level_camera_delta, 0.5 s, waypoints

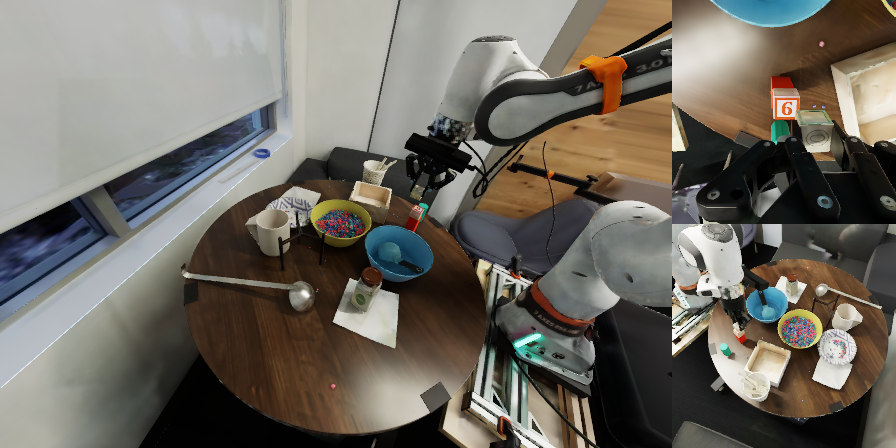R 280 321 556, 1 99 13, -81 -7 58, 30. Camera 468, 8 65 76, 99 -12 0

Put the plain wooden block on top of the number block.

R517514486501505500470
